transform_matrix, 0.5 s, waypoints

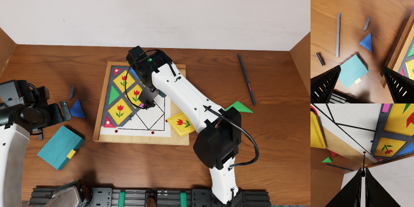R 407 -41 168, 38 -28 -88, 65 76 4, 7. L 267 356 174, 39 16 -91, 38 -93 0, 91. Camera 48 -1 751, 43 -1 -90, 1 -100 2
right matrix: -0.663 0.646 0.377 0.407 0.585 0.762 -0.277 -0.041 -0.467 0.037 -0.884 0.168; gripper: 0.007
left matrix: 0.840 0.377 0.389 0.267 0.342 -0.926 0.159 0.356 0.421 0.000 -0.907 0.174; gripper: 0.091

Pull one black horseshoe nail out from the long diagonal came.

right matrix: -0.375 0.923 0.087 0.359 0.924 0.364 0.115 -0.132 0.075 0.124 -0.990 0.162; gripper: 0.004
left matrix: 0.840 0.377 0.390 0.267 0.342 -0.926 0.159 0.356 0.421 0.000 -0.907 0.174
